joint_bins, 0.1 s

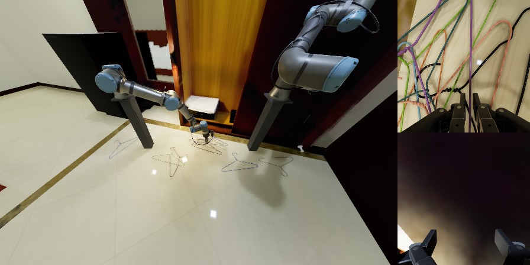R joints -130 -17 -136 -70 132 -26, 149 -709 1064, 86 14 -49, 12 -99 -8, 87. L joints -166 -207 -33 -19 89 17, 41 -93 46, 1 -21 -98, -100 5 -2, 14. Camera -891 -8 1075, 73 2 -68, 3 -100 0

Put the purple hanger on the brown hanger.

128 128 128 128 128 128 255 128 123 137 122 128 128 43
